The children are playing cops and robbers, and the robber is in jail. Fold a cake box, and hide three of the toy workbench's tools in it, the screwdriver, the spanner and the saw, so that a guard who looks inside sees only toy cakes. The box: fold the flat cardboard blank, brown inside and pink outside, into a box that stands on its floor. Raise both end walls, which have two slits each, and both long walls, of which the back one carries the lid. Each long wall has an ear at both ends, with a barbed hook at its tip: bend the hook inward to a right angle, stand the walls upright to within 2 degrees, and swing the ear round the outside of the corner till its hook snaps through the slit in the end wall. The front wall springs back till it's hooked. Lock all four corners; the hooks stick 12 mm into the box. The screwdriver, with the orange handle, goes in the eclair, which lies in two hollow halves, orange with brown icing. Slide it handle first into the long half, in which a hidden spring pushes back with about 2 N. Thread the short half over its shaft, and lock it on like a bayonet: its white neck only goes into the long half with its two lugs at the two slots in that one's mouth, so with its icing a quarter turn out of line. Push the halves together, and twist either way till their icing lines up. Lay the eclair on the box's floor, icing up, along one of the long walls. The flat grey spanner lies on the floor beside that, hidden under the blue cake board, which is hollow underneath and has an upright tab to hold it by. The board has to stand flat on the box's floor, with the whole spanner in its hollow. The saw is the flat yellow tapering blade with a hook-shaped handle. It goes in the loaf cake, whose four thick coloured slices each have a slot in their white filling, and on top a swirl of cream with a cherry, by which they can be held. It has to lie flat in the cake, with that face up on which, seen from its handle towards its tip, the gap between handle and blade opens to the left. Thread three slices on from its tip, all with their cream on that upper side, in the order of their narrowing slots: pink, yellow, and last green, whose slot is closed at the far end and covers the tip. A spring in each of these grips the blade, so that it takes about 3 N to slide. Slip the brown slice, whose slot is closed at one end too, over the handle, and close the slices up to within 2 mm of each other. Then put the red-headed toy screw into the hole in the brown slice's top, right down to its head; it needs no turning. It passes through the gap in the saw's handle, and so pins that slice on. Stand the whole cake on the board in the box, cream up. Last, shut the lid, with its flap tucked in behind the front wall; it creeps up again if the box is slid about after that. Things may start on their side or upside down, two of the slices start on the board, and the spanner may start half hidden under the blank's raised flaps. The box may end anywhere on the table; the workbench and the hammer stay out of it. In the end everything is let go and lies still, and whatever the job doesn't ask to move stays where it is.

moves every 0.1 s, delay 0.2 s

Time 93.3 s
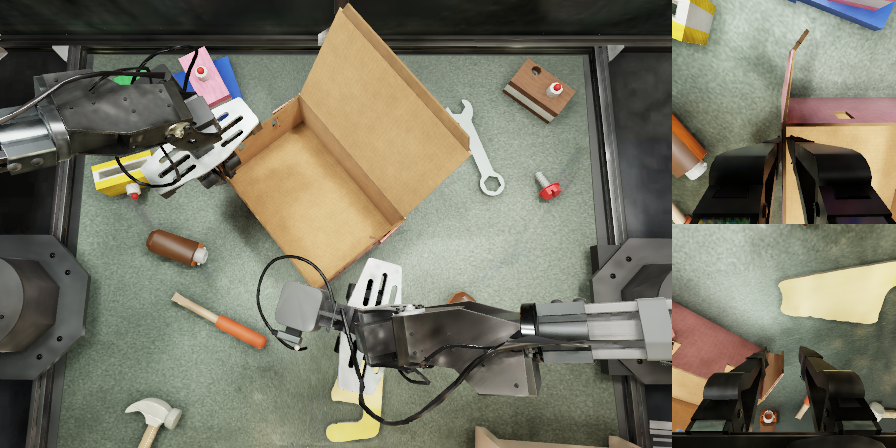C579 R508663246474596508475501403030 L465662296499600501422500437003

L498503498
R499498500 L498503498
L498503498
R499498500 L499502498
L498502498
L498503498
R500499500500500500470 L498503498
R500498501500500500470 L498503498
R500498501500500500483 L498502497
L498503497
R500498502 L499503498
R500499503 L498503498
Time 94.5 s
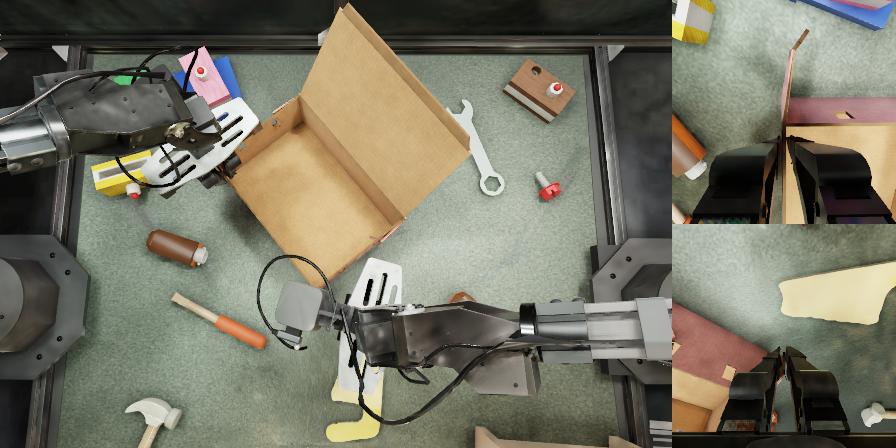C579 R508663246475596507474501403003 L465662296500600501423500437003

R500498506500493501499 L498503498
R501498510500486501498 L498503498
R502498510500482501499 L498503498
R503499512500482501499 L498503498
R503498512500482501498 L498503498
R504498512500482500498 L498503498
R504498513500482500499 L498503498
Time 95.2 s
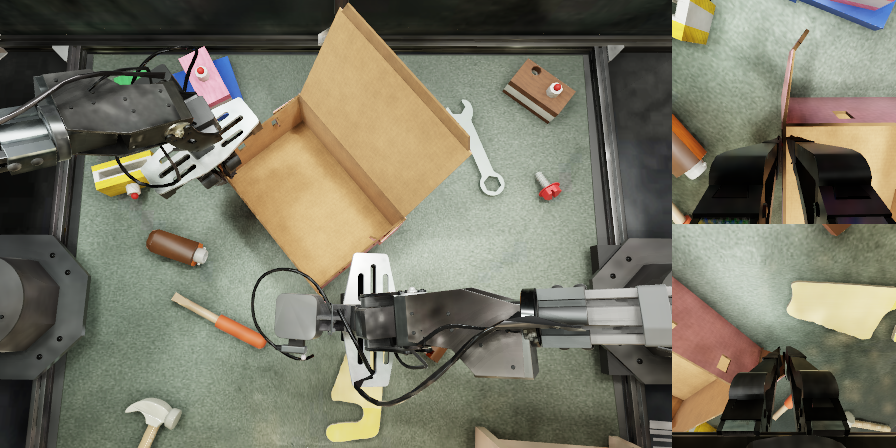C579 R508663247474596500504501400003 L465662296500600501423500437003

R504499512500482500499 L498503498
R503499512500482501499 L498503498
R502499511500482501499 L498503498
R502499510500481500499 L498503498
R501498509500481500499 L497503498
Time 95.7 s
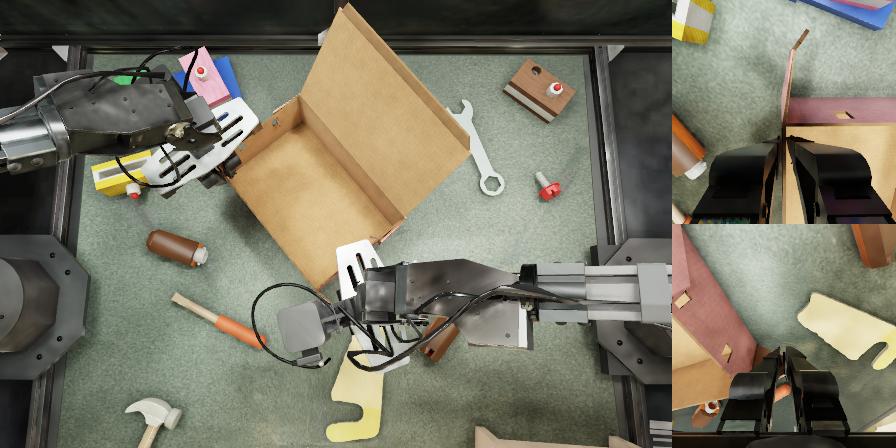C579 R509663249475596492533501406003 L465662296500600501423500437003

R499499507500481500499 L498503498
R498499506500481501499 L498503498
R497499505500480501499 L497503498
R498499505500480500499 L498503499
R498499505500480500499 L498502498
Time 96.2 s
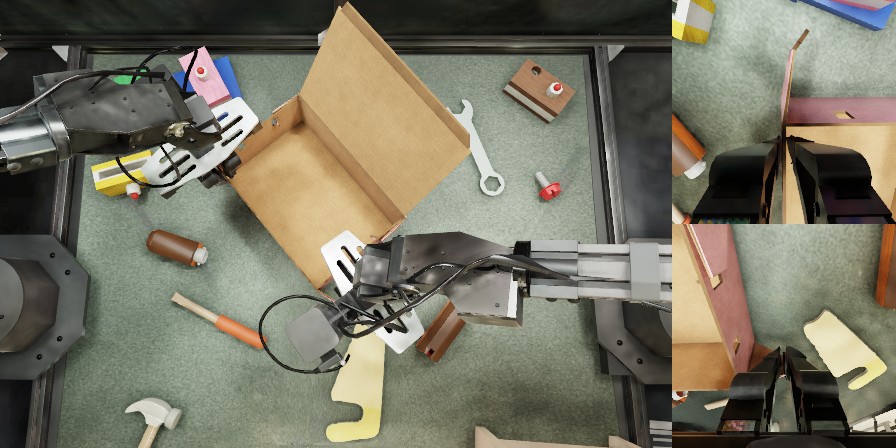C579 R510663252479597485564502423003 L465662296500600501423500436003

R497498505500480501499 L498502498
R498499505499480500499 L498503498
R497499504499480500499 L498503498
R497498503499480500499 L498502498
R497499503499480500499 L498502498
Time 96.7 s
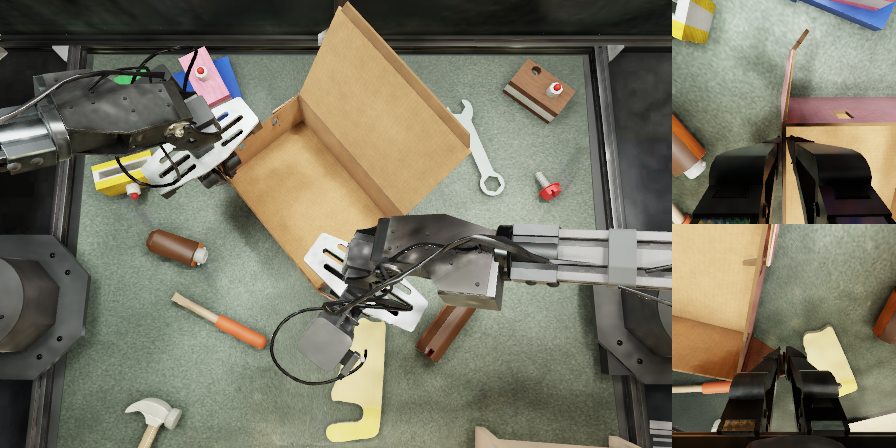C579 R509663253486597479586502449003 L465662296500600501423500436003

R498499503499480500499 L498502498
R498499502500480500499 L498503498
R498499502499488500499 L497503498
R499498501499496500499 L497503498
L497503498
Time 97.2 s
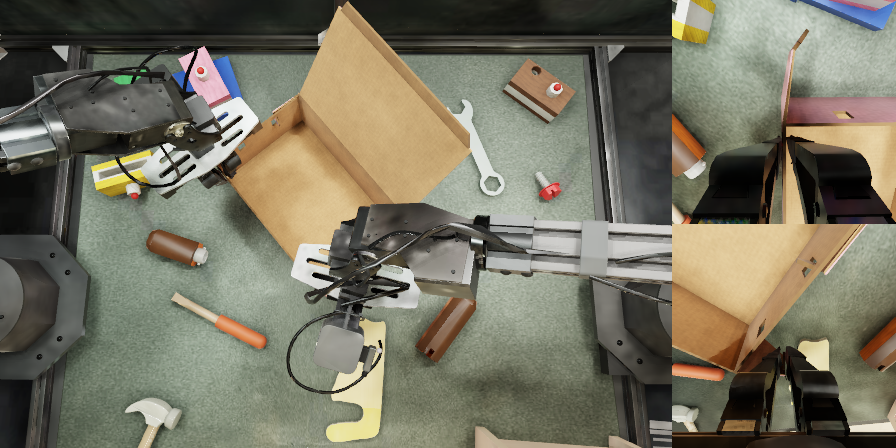C579 R508663253493597476597502478003 L465662296500600501423500436003

L497503498
L498503498
L497503498
L498503498
L497503498
L498502498
L497503498
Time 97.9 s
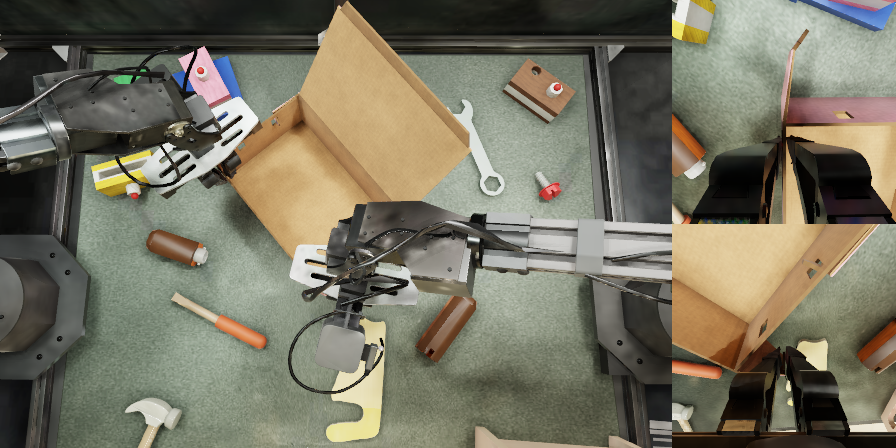C579 R508663253493597475598501478003 L465662296500600501423500436003

L497503498
L497503498
L497503498
L498503497
L498502498
L498502497
R500500500500500500540 L498503497
R500500500500500500540 L497503498
R504491498500499500534 L497503498
R507482496500499500515 L498502498
R506471495500499500505 L498502497
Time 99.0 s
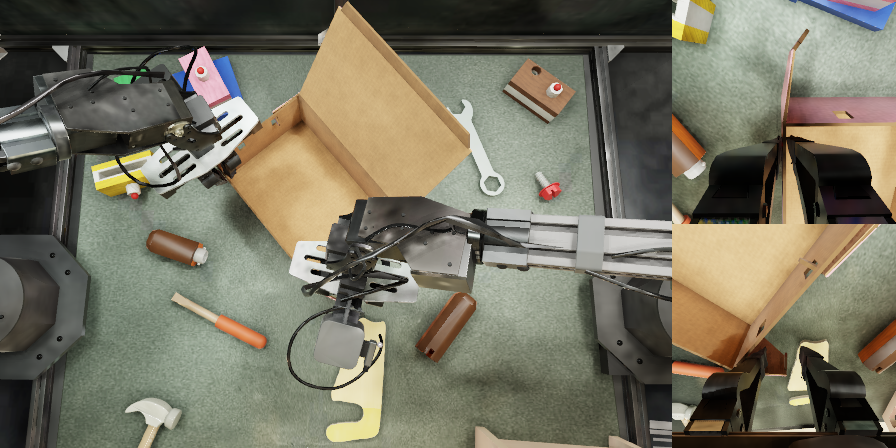C579 R508662254493596475597501477036 L465662296500600501423500436003

R505462494 L498502498
R501472494502507499500 L498503497
R496483495503515498500 L497503498
R494493494504518497500 L498502498
R493495493504519498500 L498502498
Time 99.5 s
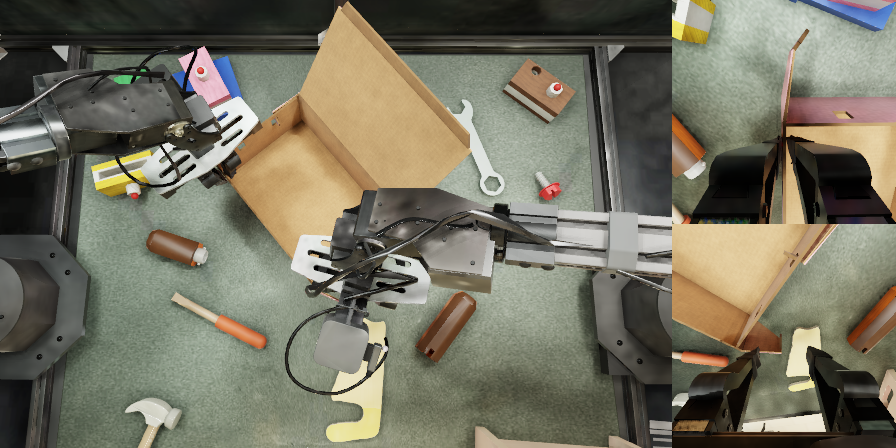C579 R509653255493597476594499467045 L465662296500600501423500436003

R494497493504519497500 L498502498
R493498494503519497500 L497503498
R493499495503519497500 L497503498
R494503494503519496500 L498502497
R493502494504519496500 L498502498
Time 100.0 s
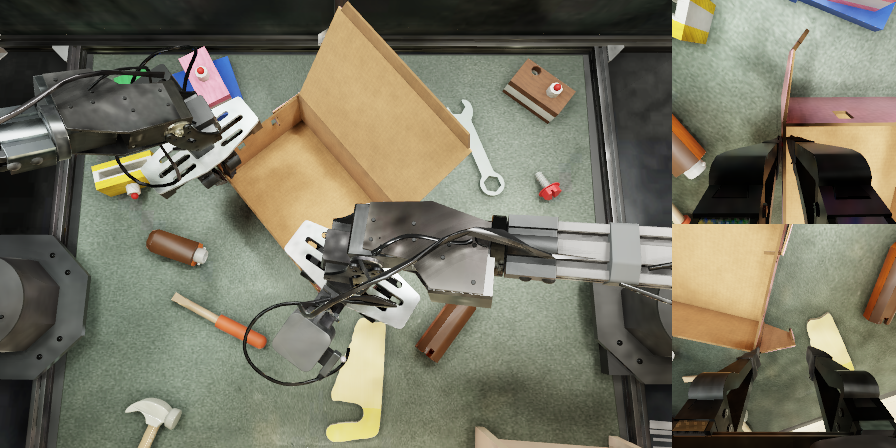C579 R506651255490598484578498437045 L465662296500600501423500436003

R494503494504519495500 L498502498
R493502494504519496500 L497503498
R493502494503519496500 L498502498
R494503495503520496500 L497503498
R494502494504520495500 L498502498
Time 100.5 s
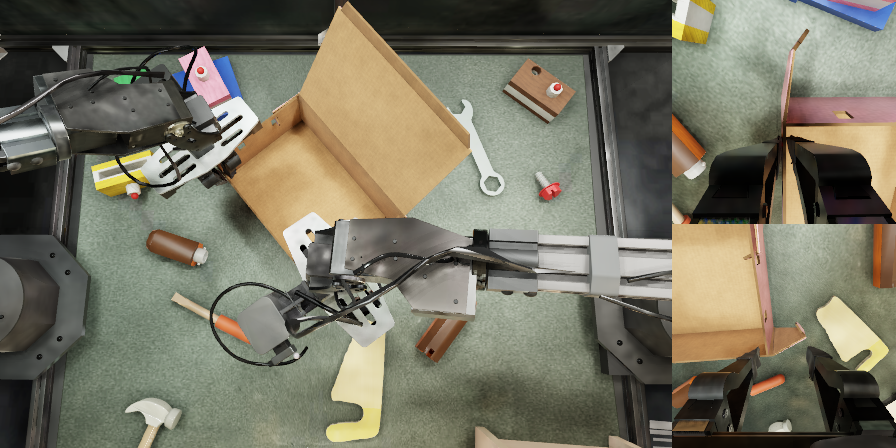C579 R503652256491599492552498414045 L465662296500600501423500436003

R494502495504519495500 L498503498
R493502494504519496500 L498503497
R494502496504519496500 L498502498
R494501497504520496500 L497503498
R496506496503512497500 L498502498
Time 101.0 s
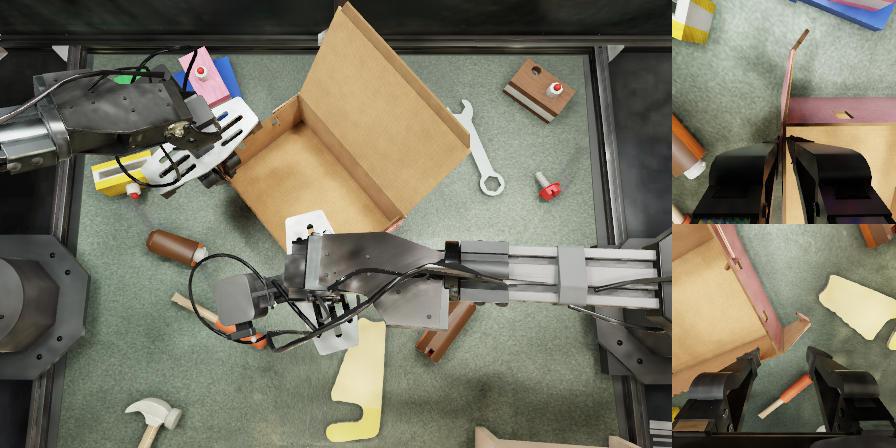C579 R500652257495600498522499402045 L465662296500600501423500436003

R498511494502504498500 L498503498
R499516494 L498502498
R499518494 L498502498
R501521493 L498502497
R503521493 L498502498
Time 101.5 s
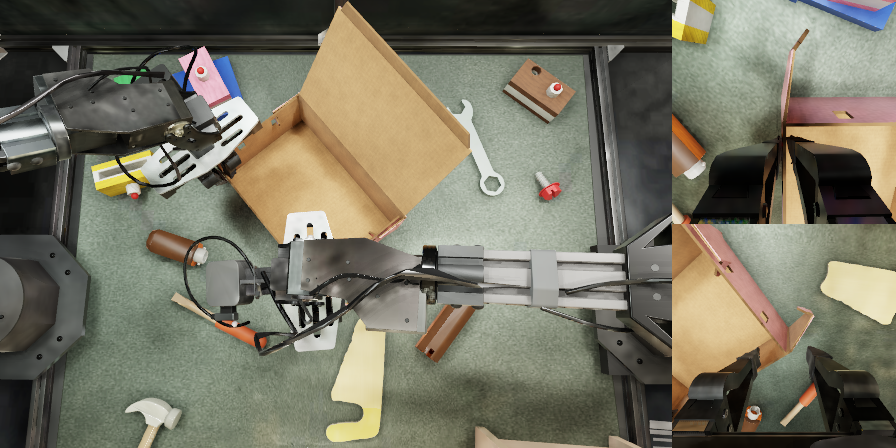C579 R498656258497600501507501400045 L465662296500600501423500436003

R504518494 L498502498
R505511495500491499500 L498502498
R507507496501485499500 L498502497
R508505498501482499500 L498502498
R508502499501481499500 L497503498
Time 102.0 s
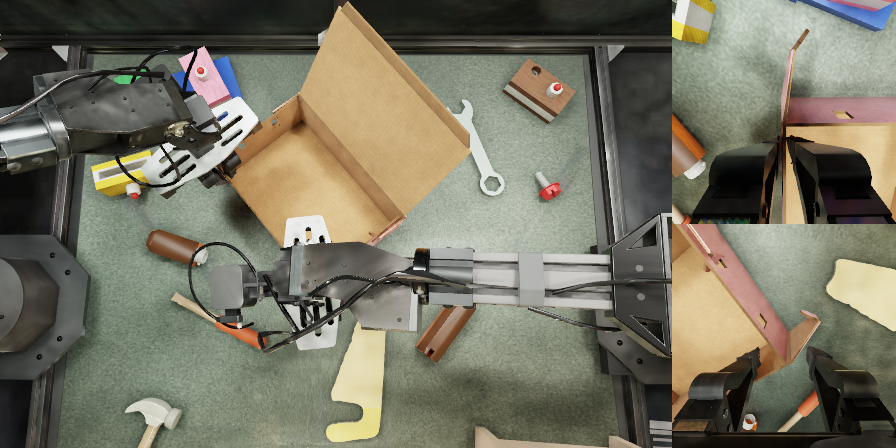C579 R498661257497600501512501401045 L465662296500600501423500436003

R506499501501481499500 L497502497
R506497502501481500500 L498502498
R506496503501481500500 L498502498
R506496504501481500500 L498502497
R505493505501481500500 L498502497
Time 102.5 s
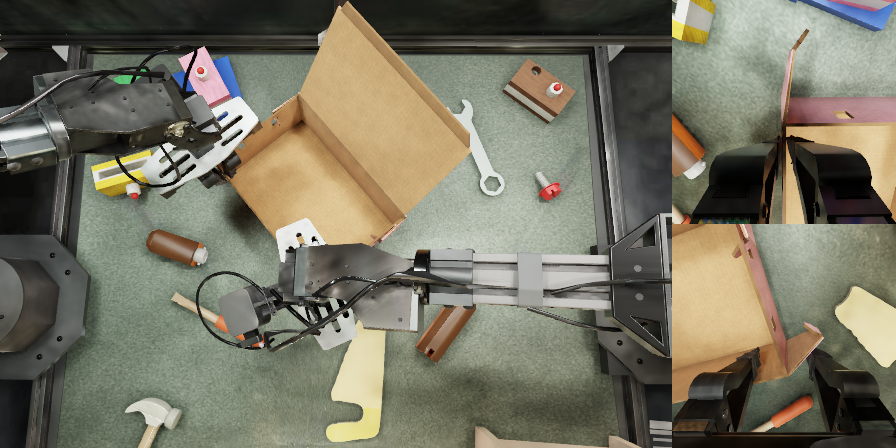C579 R500664258498600500544501410045 L465662296500600501423501436003

R506494505501481500500 L498502498
R506493503501488500500 L498502498
R505493501501495501500 L498502497
R504494501 L497502497
R503493500 L497503498
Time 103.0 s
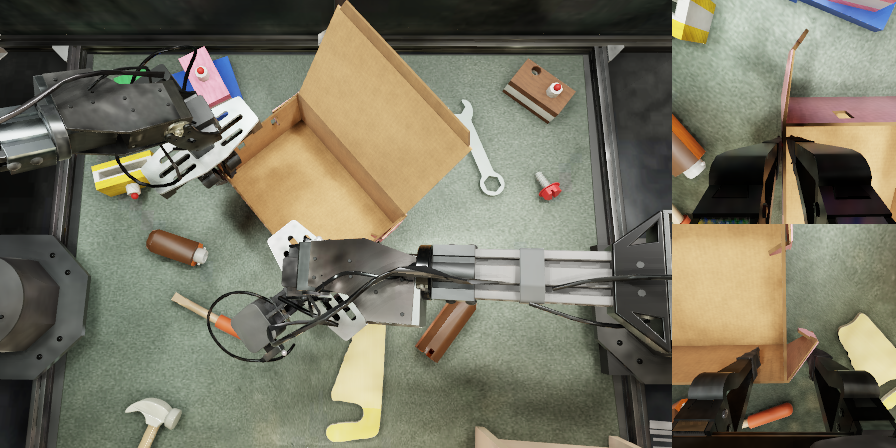C579 R501664259499600500562501422045 L465662296500600501423501436003

R503493500 L497503498
R503493500 L497503497
R502495500 L498502498
R501497500 L498502498
L497502498
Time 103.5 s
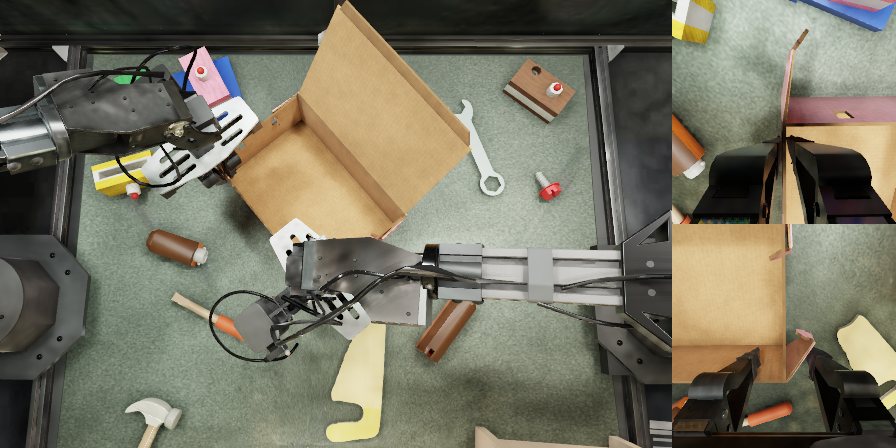C579 R501662259498600500562502422045 L465662296500600501423501436002

L497503498
L497503498
L497502498
L498502498
L497502498
L497502497
L498502497
R501501500500500500460 L498503498
R501501501500500500460 L497502497
R501500502500500500468 L497503498
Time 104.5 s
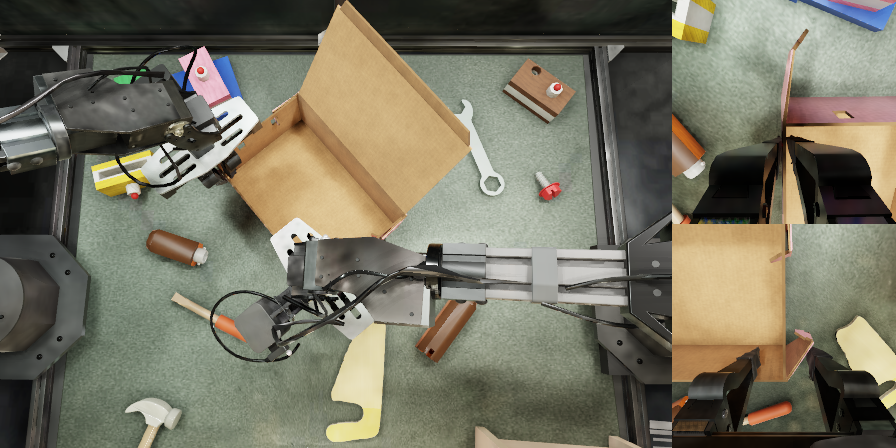C579 R502662260498600501563502422039 L465662296500600501423501436002

R501499502500500500487 L498503498
R501499502 L497503498
R502499502 L498502498
R501499502 L498502498
R501499502 L497502499
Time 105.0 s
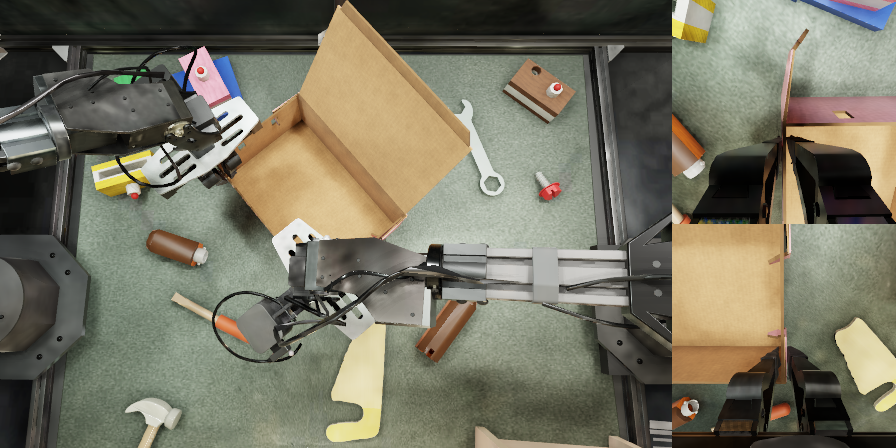C579 R502662260498600501563502423005 L465662296500600501423501436002

R501499502 L497502498
R501499502 L498502498
R500499502 L497503498
L498502498
R501501501 L498502498
R500504501 L497502499
R500504501 L498502498
R501503502 L498502498
R501503501 L498502498
R500503502 L498502498
R501503502 L497502498
R501503502 L498502498
R501503502 L497502498
R501503501 L498502498
R501503501 L497502498
R501503502 L498502498
R501502502 L498502498
R501502501 L498502498
R501502501 L497503498
R501503501 L497502498499501501529
R501502501 L497502499499501501529
R501502501 L499500499499501500520
hold
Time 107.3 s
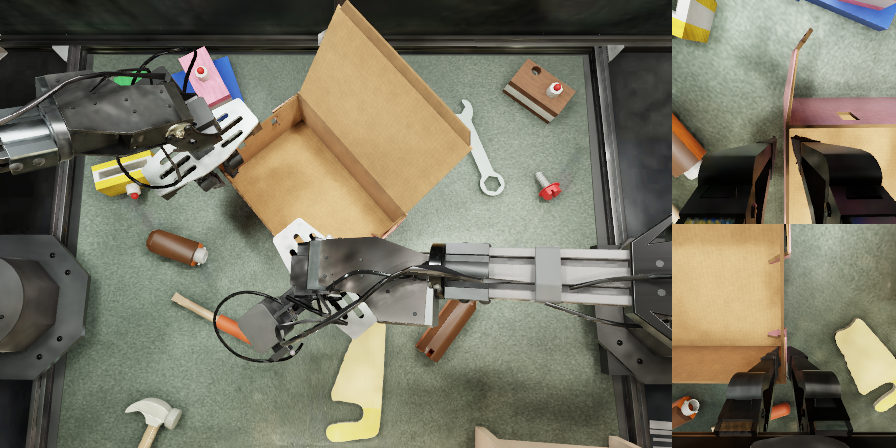C579 R502662260497600501563502422005 L465663296499600500423500436019

hold
R500502500
R500503500
hold
hold
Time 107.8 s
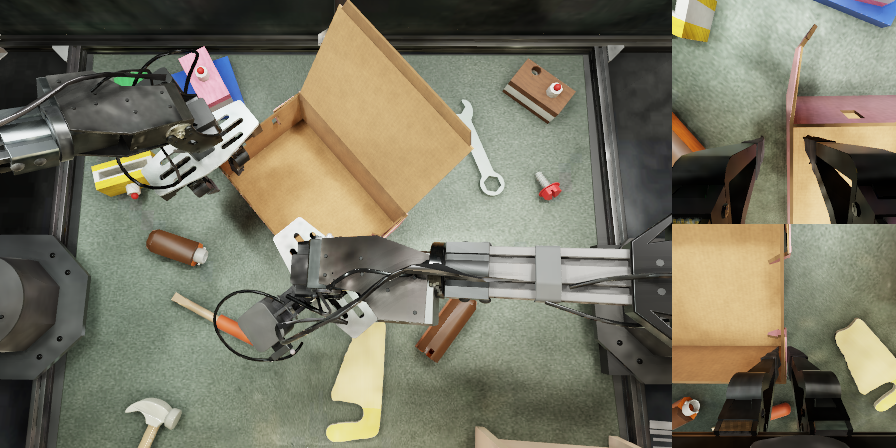C579 R502662260497600500563502422005 L465663295499600500423499437030

L500487501
L501474501
L502464501
R501502500 L504459503
L500473512499507497500
L496486520496515496500
L492495527494518495500
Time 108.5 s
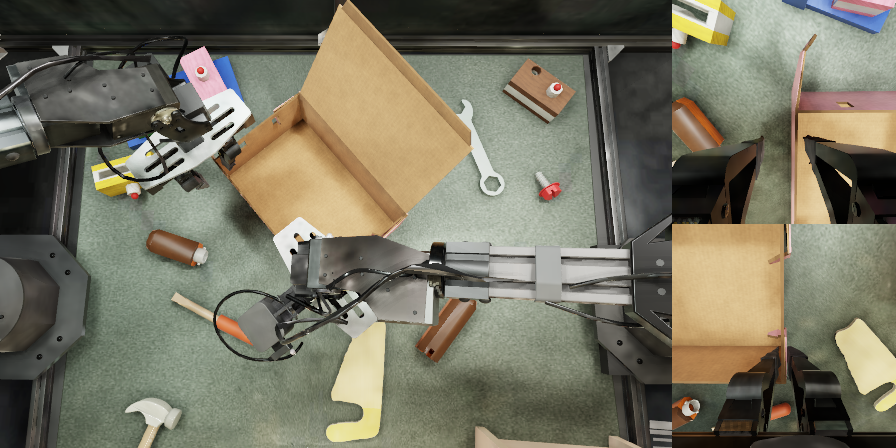C579 R502662260497600500563502422005 L463653295498600498420497440030

R501503500 L491499528493519495500
L492501527492519496500
L492501526492519496500
R500503500 L492502526492519496500
L492502527493520495500
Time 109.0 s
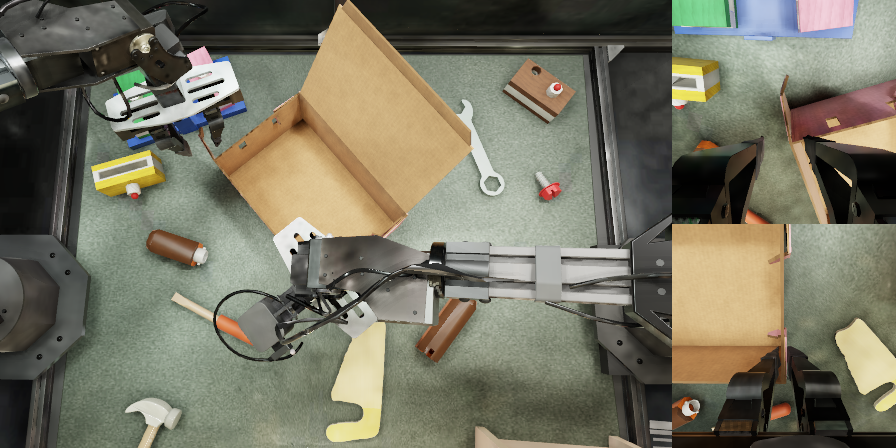C579 R502662260497600500563502422005 L458652305501599488406497466030

L494507524494516496500
L496511518496511497500
L500510512498506498500
L503509507499503498500
L504509503
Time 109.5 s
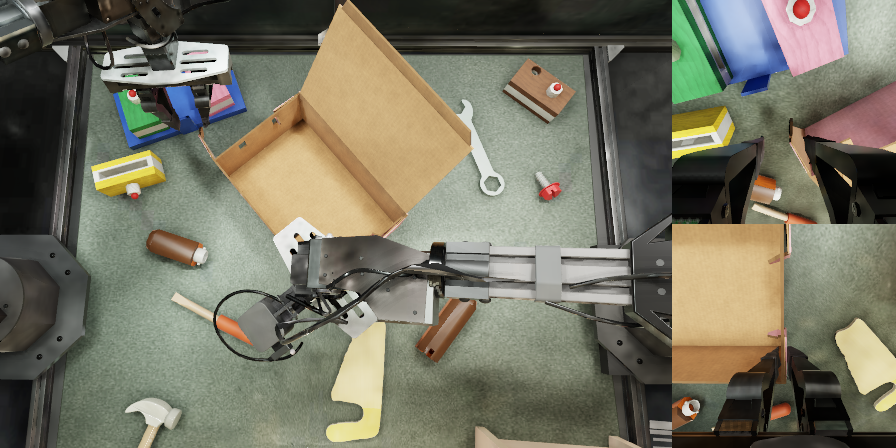C579 R502662260497600500563502422005 L454656313500597477400498491030

L505508502
R500503500 L504505502
L502507500
R500502500 L502508498
L501509497
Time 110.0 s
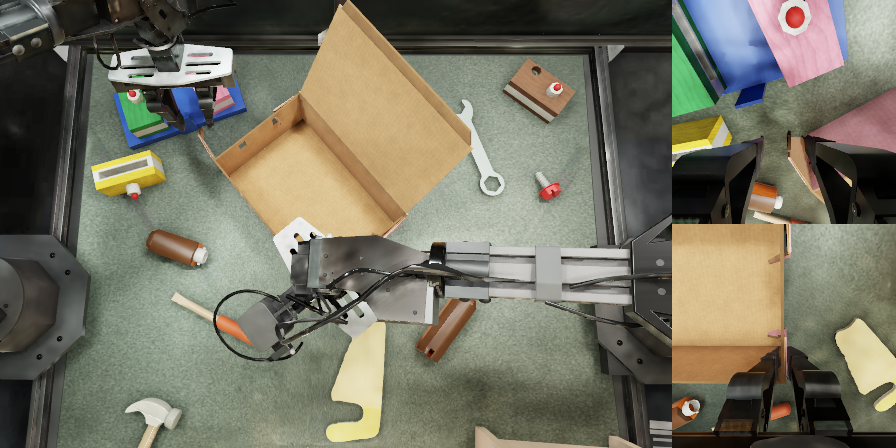C579 R502662260497600500563502422005 L454659314501597476400500493030

L502509498
L502506498
R501502500 L502503499
L502502499
L502502499
